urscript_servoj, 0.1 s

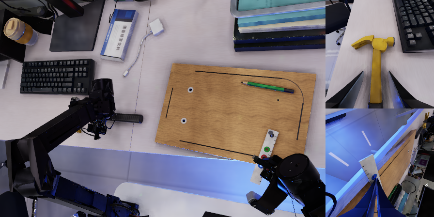R joints 39 70 18 7 -16 -106, 198 -81 35, 34 63 -70, 32 62 72, 0. L joints 11 103 50 -23 -44 -74, 288 480 16, 0 71 -71, 100 0 0, 57. Camera 156 -177 830, 18 44 -88, 14 -90 -42
servoj([0.6797, 1.2252, 0.3111, 0.1292, -0.2734, -1.8520]) # right
rq_move(255) # right
servoj([0.1968, 1.8033, 0.8769, -0.3990, -0.7766, -1.2841]) # left
rq_move(91) # left

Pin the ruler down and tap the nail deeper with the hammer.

servoj([0.6801, 1.2266, 0.3073, 0.1236, -0.2722, -1.8497]) # right
servoj([0.1967, 1.8040, 0.8769, -0.3990, -0.7766, -1.2849]) # left
